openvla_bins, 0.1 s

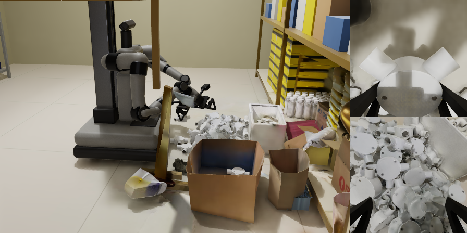R 200 -52 1964, 63 44 63, 67 9 -74, 89. L 50 8 2235, -3 94 33, 30 -31 90, 64. Camera 885, 0 -94 -34

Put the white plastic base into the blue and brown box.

128 128 128 128 128 128 252 128 126 127 128 128 128 65
